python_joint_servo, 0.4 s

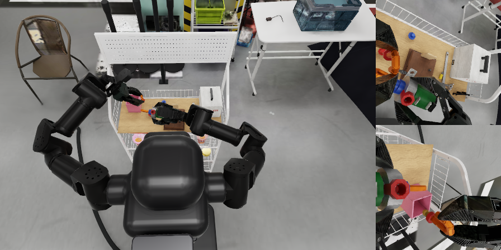R joints -49 -33 66 -116 -24 45 13, 496 103 205, 46 72 -52, 86 -22 46, 60. L joints -62 54 -51 -104 32 54 -59, 537 162 282, 23 -61 -76, -96 -29 -6, 35. Camera -196 -49 1268, 50 -3 -87, -3 -100 2
right.servo_j([-0.856, -0.580, 1.155, -2.023, -0.421, 0.780, 0.221])
right.gripper.move(0.060)
left.servo_j([-1.091, 0.945, -0.895, -1.822, 0.551, 0.946, -1.025])
left.gripper.move(0.035)

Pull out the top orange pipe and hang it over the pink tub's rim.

right.servo_j([-0.793, -0.643, 1.252, -2.178, -0.223, 0.804, -0.023])
right.gripper.move(0.019)
left.servo_j([-0.994, 0.861, -0.759, -1.824, 0.662, 1.211, -0.704])
left.gripper.move(0.000)
